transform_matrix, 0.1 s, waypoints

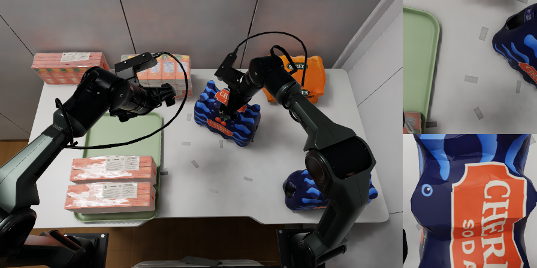R 415 -116 163, 16 24 -96, 85 -52 2, 100. L 348 107 259, 36 -21 -91, 20 -94 29, 100. Camera 2 -2 862, 40 -3 -92, -1 -100 2
right matrix: 0.496 0.852 0.165 0.415 0.819 -0.523 0.236 -0.116 0.287 0.018 -0.958 0.163; gripper: 0.100
left matrix: 0.913 0.197 0.358 0.348 0.283 -0.936 -0.207 0.107 0.295 0.291 -0.910 0.259; gripper: 0.100

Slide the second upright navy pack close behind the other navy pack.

right matrix: 0.502 0.852 0.149 0.412 0.817 -0.524 0.241 -0.115 0.284 0.001 -0.959 0.157
left matrix: 0.916 0.194 0.350 0.348 0.280 -0.936 -0.212 0.107 0.287 0.292 -0.913 0.259
